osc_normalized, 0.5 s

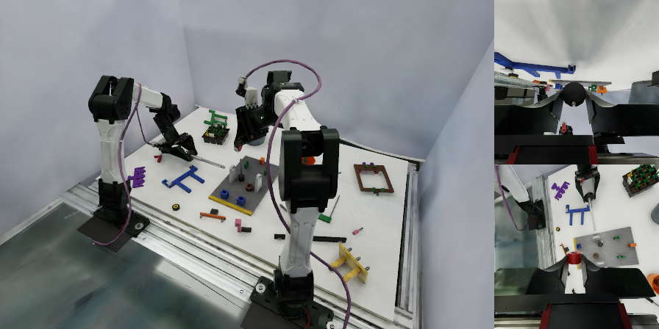R 281 -6 248, -4 82 -56, 95 -14 -27, 25. L 334 263 59, -4 -49 -87, 100 1 -5, 46. Camera -290 -340 692, 68 37 -63, 47 -88 -1

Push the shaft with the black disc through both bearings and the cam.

[0.213, 0.037, -0.341, -0.102, -0.073, 0.168, 1.00, -0.029, -0.047, -0.019, -0.009, 0.045, -0.022, 0.98]
